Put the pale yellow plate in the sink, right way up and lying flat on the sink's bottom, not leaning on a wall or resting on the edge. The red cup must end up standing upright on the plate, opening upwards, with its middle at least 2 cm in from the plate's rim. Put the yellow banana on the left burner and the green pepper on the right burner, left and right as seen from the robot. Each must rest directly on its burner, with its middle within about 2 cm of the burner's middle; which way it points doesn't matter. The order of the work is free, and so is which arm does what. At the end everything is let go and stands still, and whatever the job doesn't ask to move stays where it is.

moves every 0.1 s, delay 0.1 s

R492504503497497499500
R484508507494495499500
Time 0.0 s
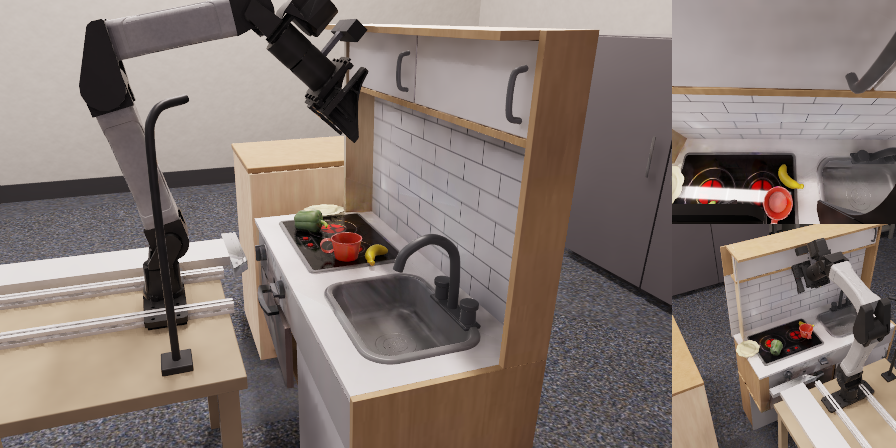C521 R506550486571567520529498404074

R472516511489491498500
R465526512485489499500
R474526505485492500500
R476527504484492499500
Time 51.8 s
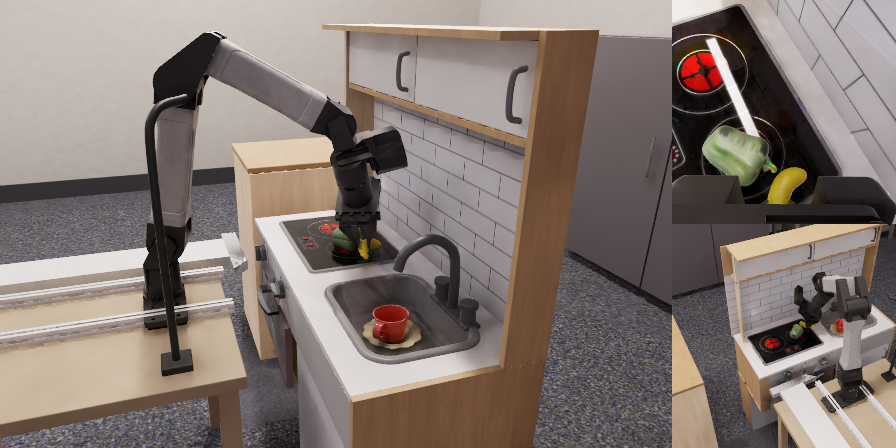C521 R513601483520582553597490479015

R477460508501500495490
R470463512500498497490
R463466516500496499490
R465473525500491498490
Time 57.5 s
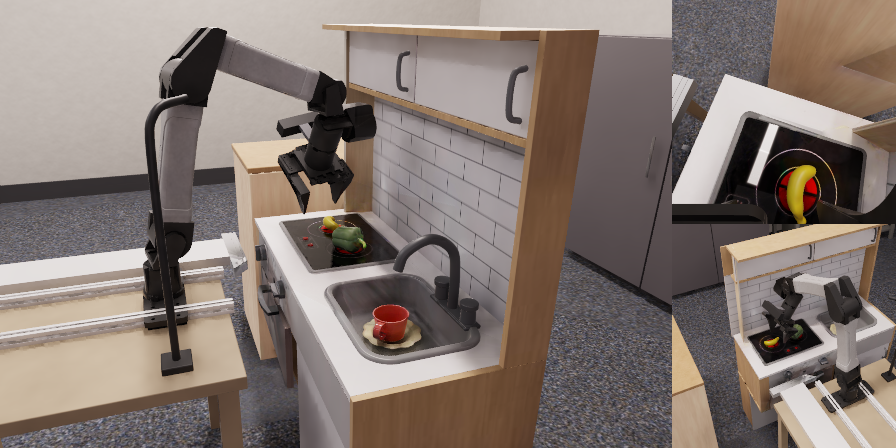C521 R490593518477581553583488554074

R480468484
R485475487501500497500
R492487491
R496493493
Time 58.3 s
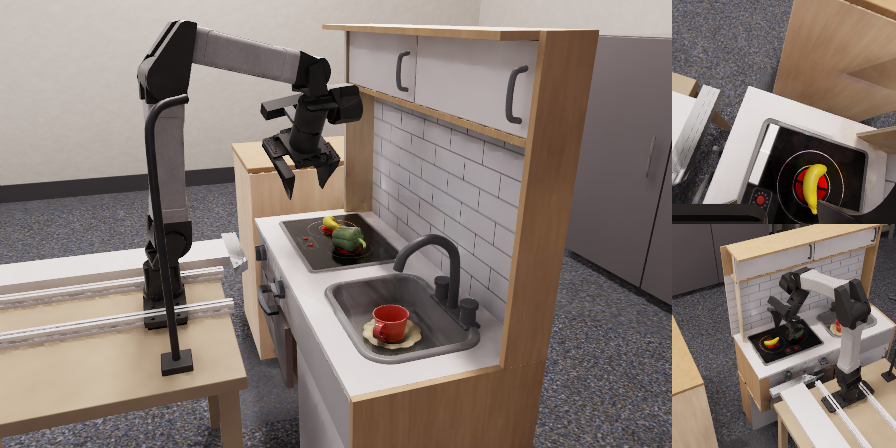C521 R484584514478581554583487555074

R498496497
R499500498
R499502498
R499502499
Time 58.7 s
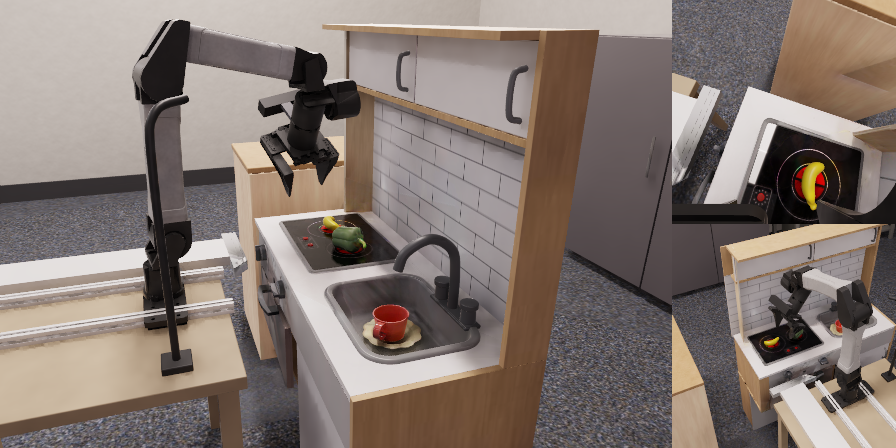C521 R484583514479581554583485554074

R499502499
hold
hold
hold
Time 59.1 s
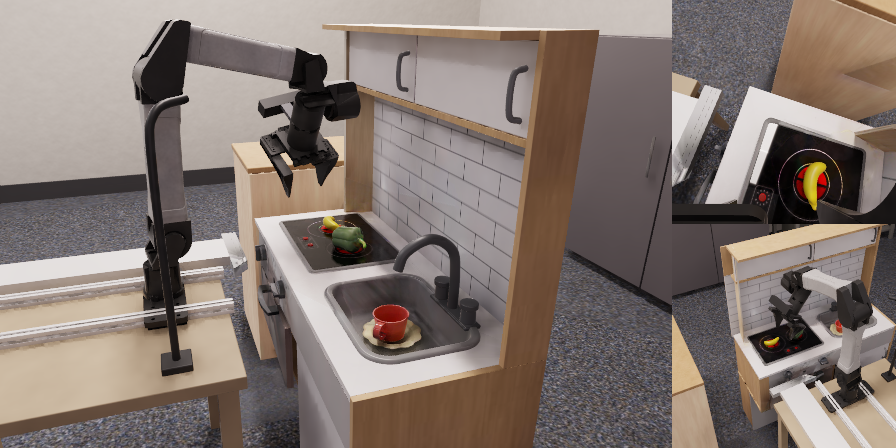C521 R484583513479581554583486554074

hold
hold
hold
hold
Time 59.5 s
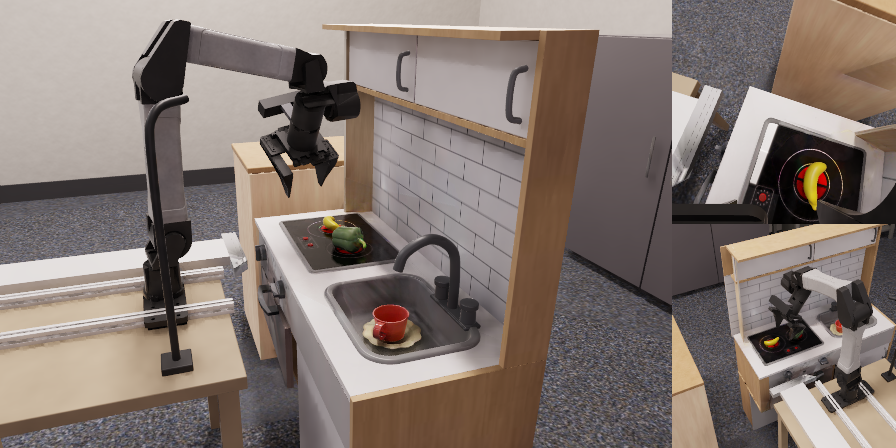C521 R484583513479581554583486554074

hold
hold
hold
hold
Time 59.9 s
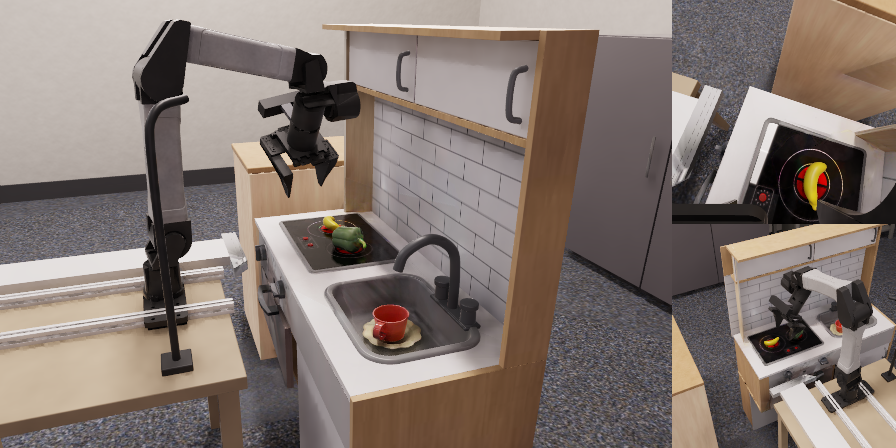C521 R484583513479581554583486554074

hold
hold
hold
hold
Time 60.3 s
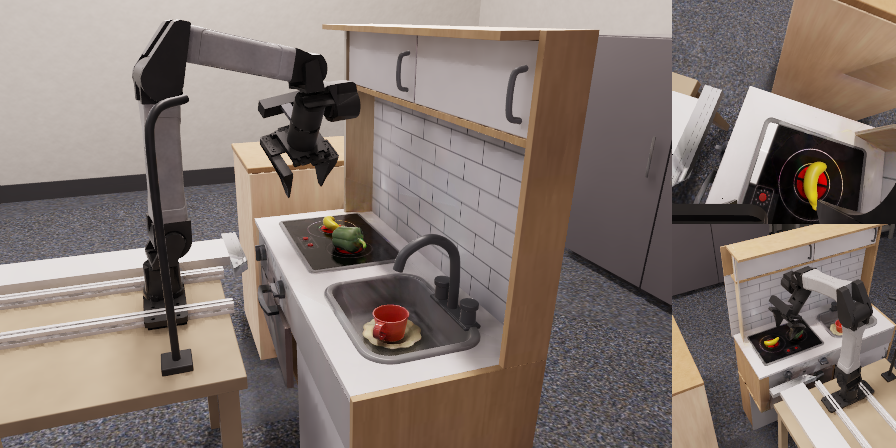C521 R484583513479581554583486554074

done
